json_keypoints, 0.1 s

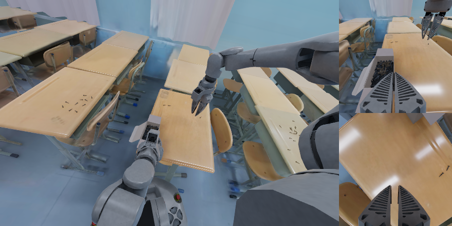R 509 -378 74, -2 1 -100, 88 47 -2, 21. L 379 -104 55, 73 -34 -60, -43 -90 0, 2. Base. Head -18 48. Camera 53 8 613, 63 -29 -72, -26 -95 17
{"right": {"points": [511.9, -378.8, 193.8, 491.3, -387.6, 74.1, 527.2, -368.6, 73.4]}, "left": {"points": [292.4, -62.5, 127.0, 374.7, -113.6, 55.3, 384.2, -93.6, 55.3]}, "base": [0.0, 0.0, 0.000], "head": [-0.311, 0.835]}

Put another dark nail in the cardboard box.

{"right": {"points": [517.1, -419.6, 181.8, 497.3, -430.0, 62.1, 533.4, -408.2, 61.6]}, "left": {"points": [292.4, -62.4, 127.0, 375.3, -112.5, 55.4, 383.8, -94.4, 55.4]}, "head": [-0.311, 0.834]}
